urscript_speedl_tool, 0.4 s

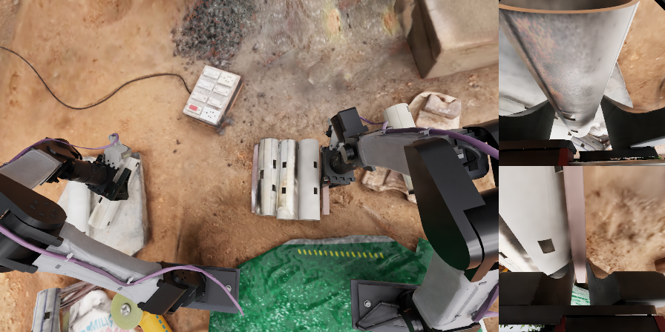R 89 707 119, -31 95 -1, 95 31 -4, 19. L -558 663 109, 4 100 2, 89 -3 -45, 73. Camera 742, -18 95 24, 98 19 0

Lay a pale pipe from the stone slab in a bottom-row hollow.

speedl(in_tool([-0.007, 0.025, 0.026, -0.07, -0.02, 0.01]), a=5) # right
rq_move(255) # right
speedl(in_tool([0.000, -0.005, -0.011, 0.03, -0.01, 0.00]), a=5) # left
rq_move(138) # left
